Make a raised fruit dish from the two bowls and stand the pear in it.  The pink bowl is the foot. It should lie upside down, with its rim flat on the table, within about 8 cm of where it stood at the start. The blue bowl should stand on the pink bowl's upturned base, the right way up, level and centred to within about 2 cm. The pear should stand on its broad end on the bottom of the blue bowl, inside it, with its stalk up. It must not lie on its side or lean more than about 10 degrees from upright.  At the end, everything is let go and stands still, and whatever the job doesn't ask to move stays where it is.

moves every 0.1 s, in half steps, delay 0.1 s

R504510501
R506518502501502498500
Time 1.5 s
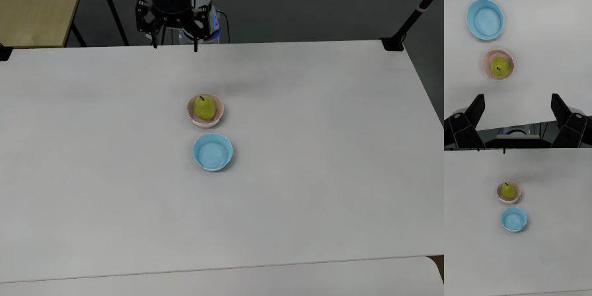C565 R475616365494600499400494505089e478555485

R518544504
R526564505498504496500
R537582509499506494500
R541590512499506494500
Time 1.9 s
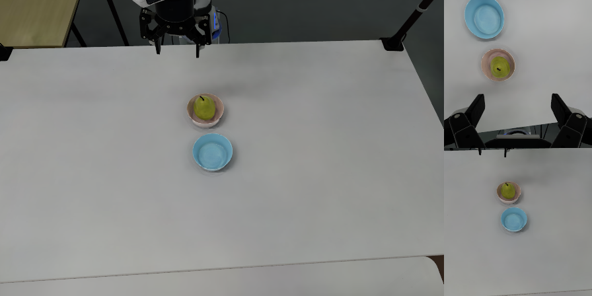C565 R477624365494600500400494506089e479555485

R540580514499506494500
R539580515498506493500
R537580514498506493500
R534574514498506493500
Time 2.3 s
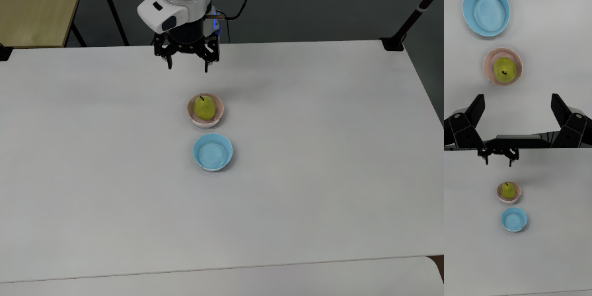C565 R482638366496600501400496507089e479555485

R534578514499506494500
R533578513499506494500
R531574509499506494500
R525554507498506496500
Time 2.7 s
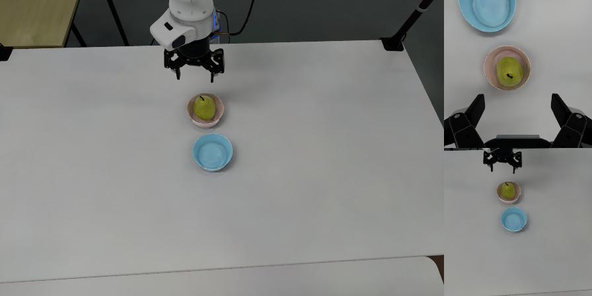C565 R485648368497600501400497509089e479555484

R522544505498506496500
R519538502498504496500
R519534502498504496500
R516532502498504496500
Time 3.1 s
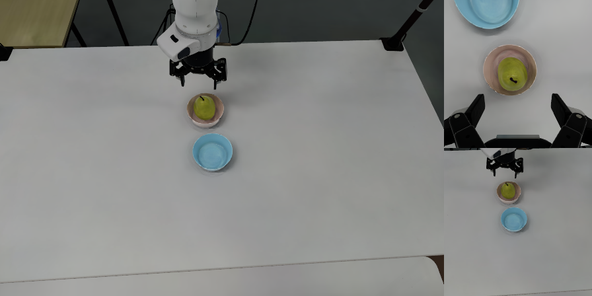C565 R487656368498600501400498510089e480555483

R516528502498504496500
R516522502498504496500
R516518500498504496500
R516518500499504494500
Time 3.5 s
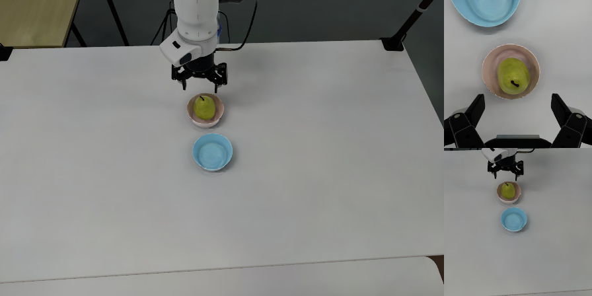C565 R487660369498600500401498510089e480555482

R516518500499504494500
R513516500
R511512499
R511506499
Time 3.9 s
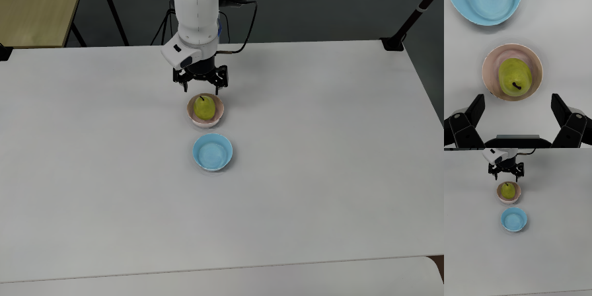C565 R488662369499600501401499510089e480556481

R511502499
R511500499
R511500499
R508500499
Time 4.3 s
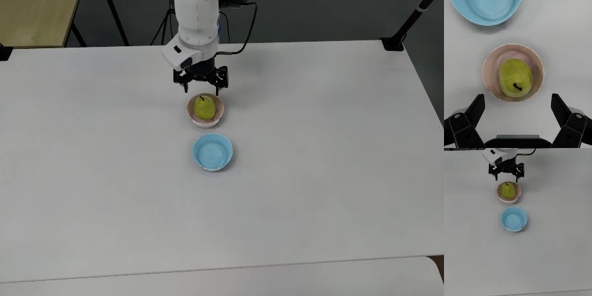C565 R488663369500600501401499511089e480556481

R506500499
hold
hold
hold
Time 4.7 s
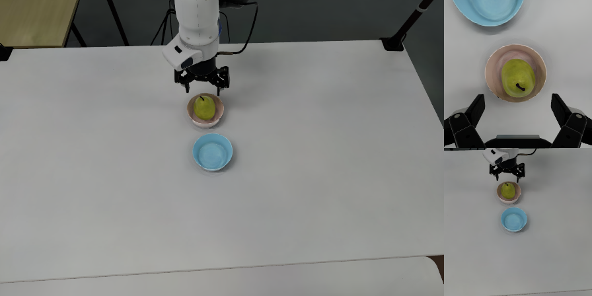C565 R489663369500600500401500512089e480556481

hold
R499510502
R500522503
R500540503
R499550502
R500552500
R498542499500500503500
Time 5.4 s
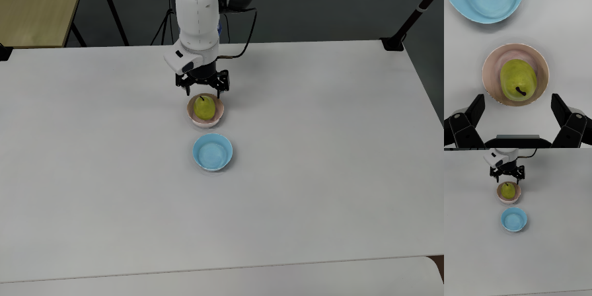C565 R489669369500600500401500512089e480556480

R500534497
R500526497
R498522499
R496522499
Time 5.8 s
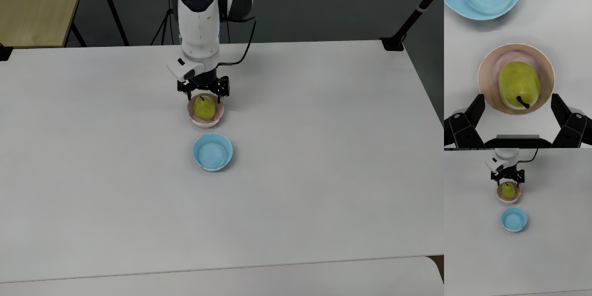C565 R490674369500600500401500512089e480557477

R496520499
R494516498
R494516498
R494516498
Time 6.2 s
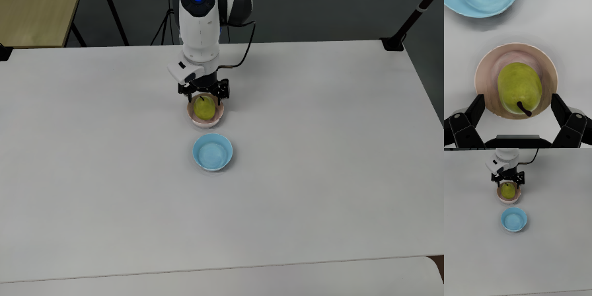C565 R490676369500600500401500512089e481557476

R494512498500500503490
R494508498500500503490
R494502498500500503491
R494500498
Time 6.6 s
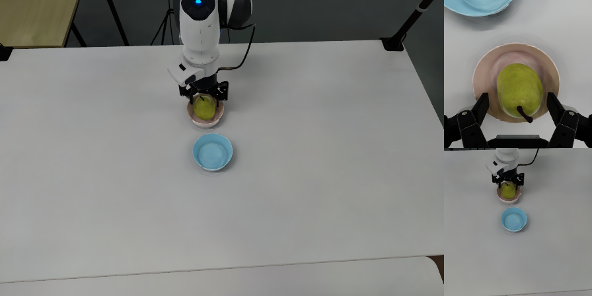C565 R490678369500600500401500513079e481558476

R494500498
R494500498
R494500498
R494500498
R494500498
R497500498
R497500498500498500488
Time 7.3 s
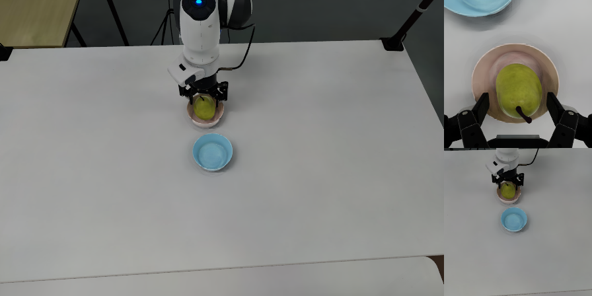C565 R490678369500600500401500512080e481558475

R498500499500500500488
R500500497500500500488
hold
hold
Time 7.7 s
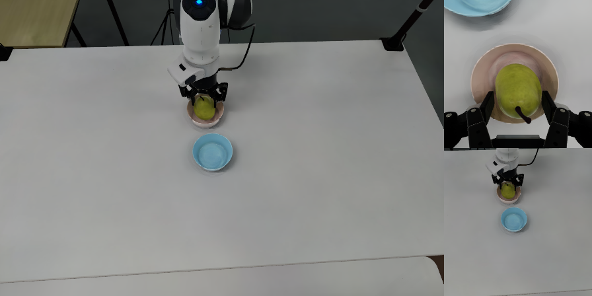C565 R489678369499600500401499512068e481558475

hold
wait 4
R499500502500500500460
R499500502500500500460
R499500502500500500460
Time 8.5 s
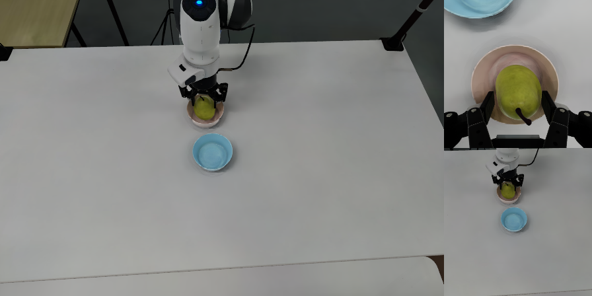C565 R489678369499600500401499512055e481558475

R499500502500500500460
R499500502500500500460
R499500502500500500460
hold
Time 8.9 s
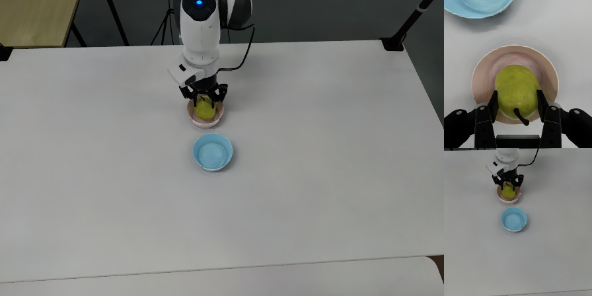C565 R489678369499600500401499512054e481558475

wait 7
R499492502
R499486502
R498464499
R501444496
R505422484501506498490
R510410472501510498490
R514418450501516498490
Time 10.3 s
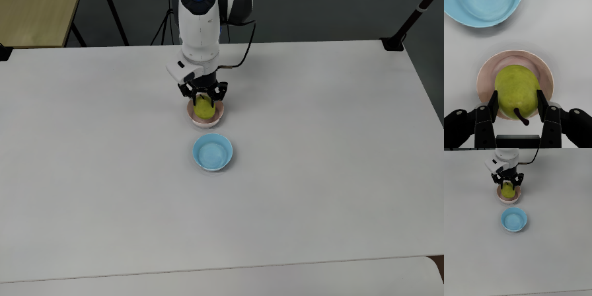C565 R489670366499600499401500514054e481557476

R519432434503520500490
R522456441504518498490
R524478427504518498490
R530492417506518499490
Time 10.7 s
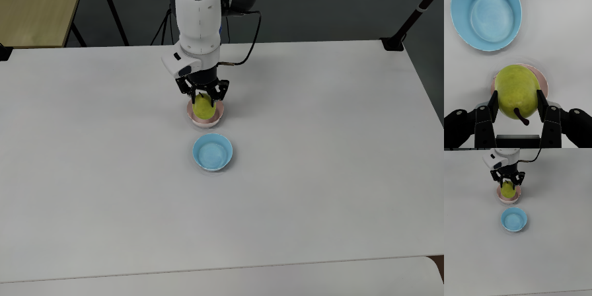C565 R490661359499600498403500522054e481558474

R533496416506516499490
R536500409506516499490
R536504409504518498490
R533504414504516498490
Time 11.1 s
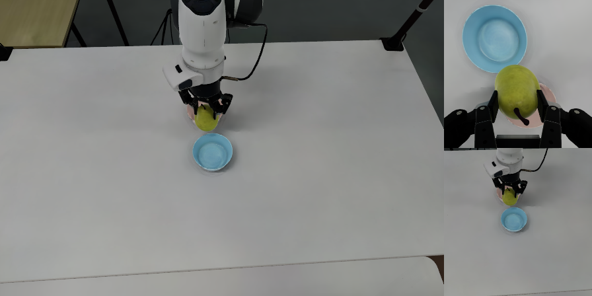C565 R492661348499600498405500531054e482563465

R529504434505512497490
R526504444505512497490
R527504453505512497490
R528504458504510495490
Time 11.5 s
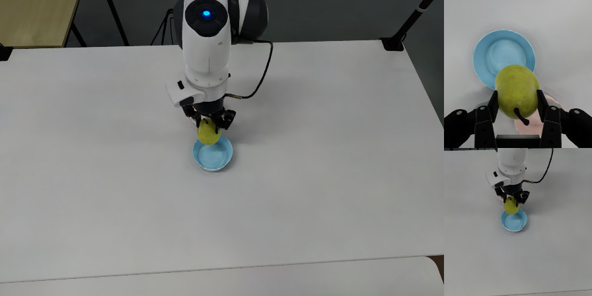C565 R494662337499600499407499538054e483569455

R527502463504508495490
R526502470504508495490
R525502474504508495490
R526502480504508495490
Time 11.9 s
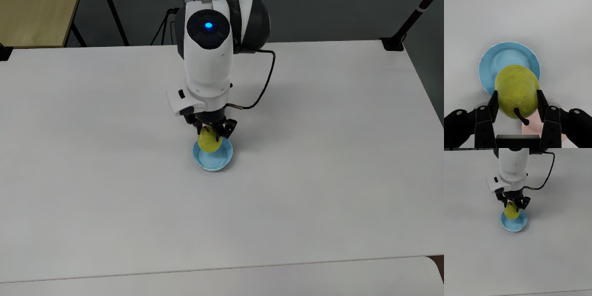C565 R494663333498600498409499541054e484572451

R526504480504506495490
R525504481504506495490
R524502486504506495490
R522500492504504495490
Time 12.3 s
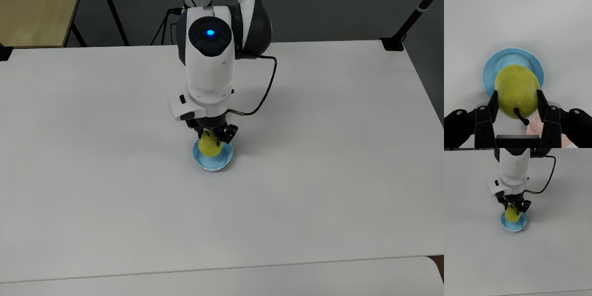C565 R495664330498600498410499544054e484574449

R522498497504502495490
R521496499504502495490
R522496502504502495490
R522496502504502495490
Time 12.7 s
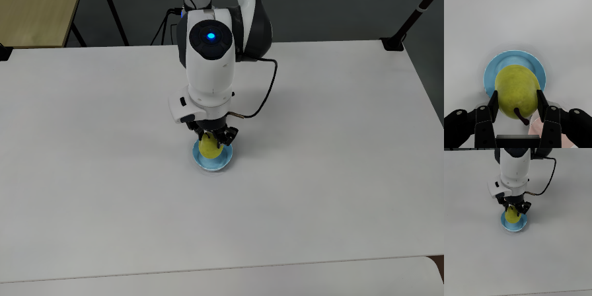C565 R495664329498600499410499544054e485575448

R520496501
R513498500
R506500499
hold
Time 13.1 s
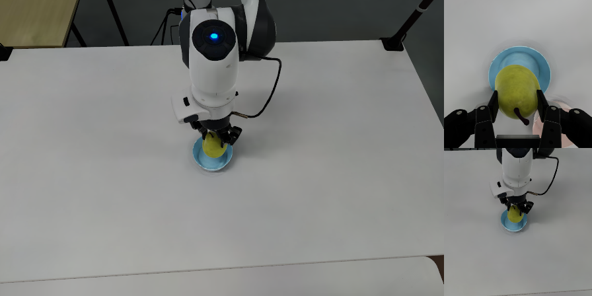C565 R498664329500600500410500545054e485575447

hold
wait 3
R500506500
R500512497
R501532496
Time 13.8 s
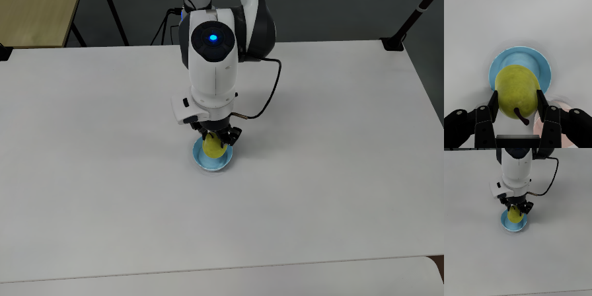C565 R498664329500600500411500545054e485576447

R502544494
R501542493
R503542492
R503536492
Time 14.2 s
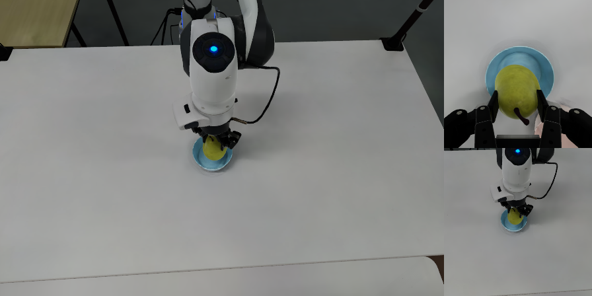C565 R498670329500600502411499545054e486578445

R504532495
R504528498
R504522498
R504520501
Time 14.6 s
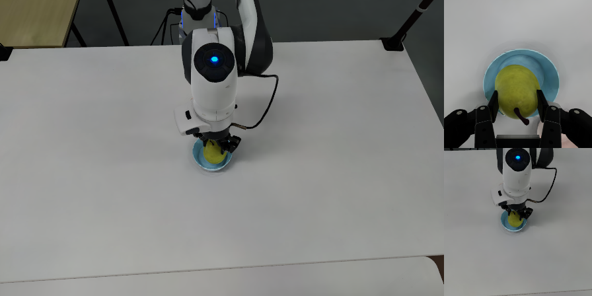C565 R498674329500600502411499545054e486579444

R503520502
R503522505
R503518505
R502516504
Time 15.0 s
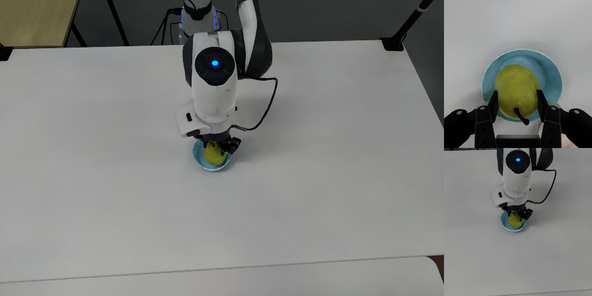C565 R498676329500600502411499545054e486579444

R503512502
R503510502
R503508502
R503506502
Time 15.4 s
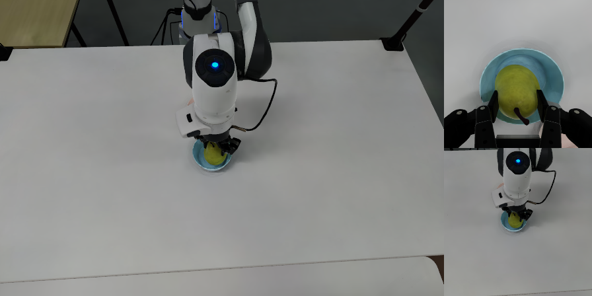C565 R498677329500600502411499545054e486579444

R502506501
R502506501497498500522
R502504504497498500522
R502502504500498500522
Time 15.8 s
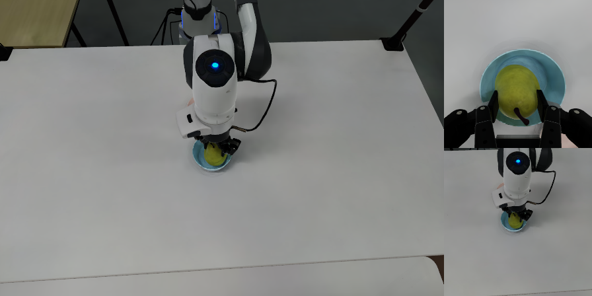C565 R498678329500600501411500545056e486579444

R501500506500498500517
R499496504
R499494504
R499494504
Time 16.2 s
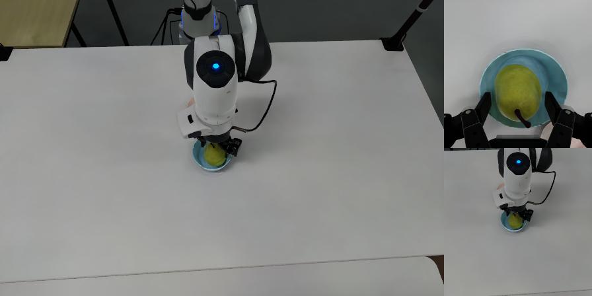C565 R499679329500600501410500545075e486579444

R499494502
R499496502
hold
hold
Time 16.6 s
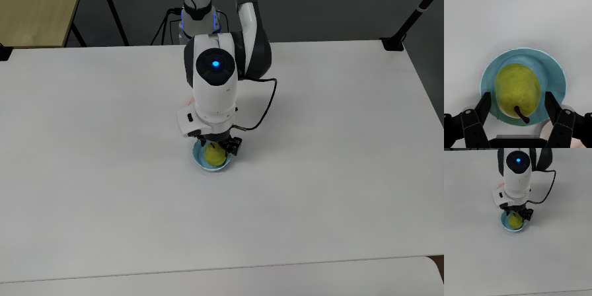C565 R498678329500600500410500545075e486579444

hold
hold
hold
hold
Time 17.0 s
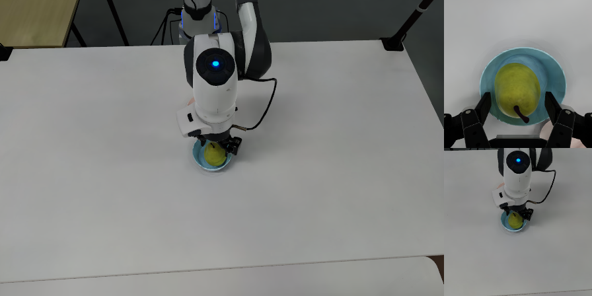C565 R499678329500600500410500544075e486578445

hold
R500490500
R498482499
R497454500
R498430503
R493406509501504498500
R489392514504508495500
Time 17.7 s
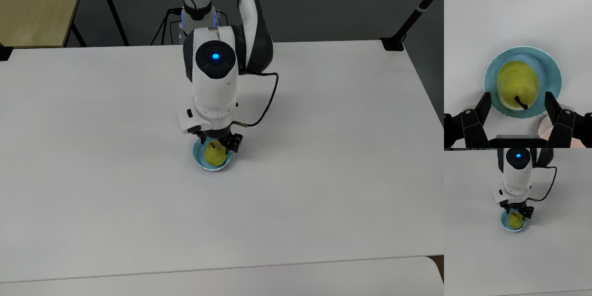C565 R499672330500600500410500544075e486577446

R483400525507522485500
R481414531511538476500
R480442535515556461500
R479462537520570452500
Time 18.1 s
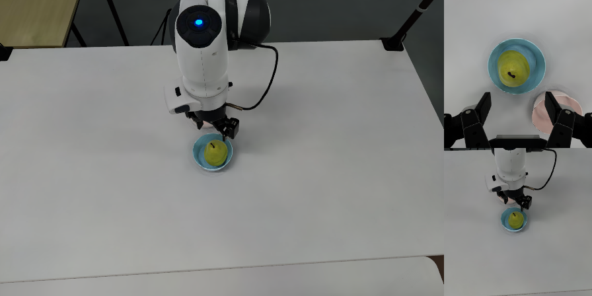C565 R496658333508600502415506553075e483572451

R476482540522580446500
R477494545523584445500
R477504551525584443500
R479508555526586444500
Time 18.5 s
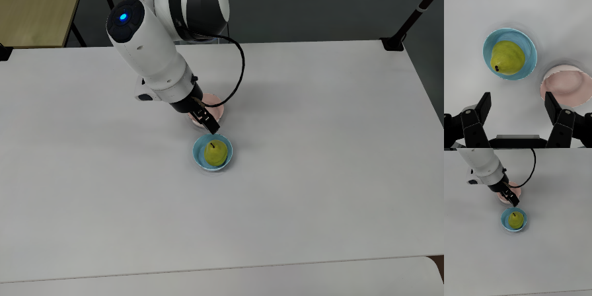C565 R492654338536593504443519580075e477570454

R479514552525586443489
R477518551525588443489
R477526548525588443482
R477530545526588444493
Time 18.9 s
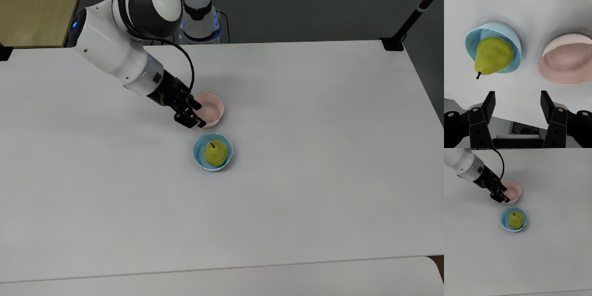C565 R489657345563578494486518597065e472566460

R478538541526588444487
R479542537528588445493
R481546531527582450486
R482546526524576453492
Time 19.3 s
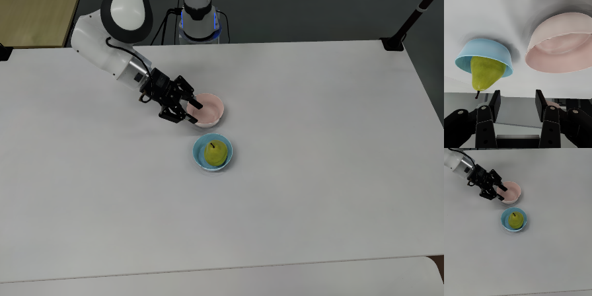C565 R486664351576559473530504595051e469563466

R484536518520560465493
R486528512515546474500
R488510503510530485500
R488498496507518491500
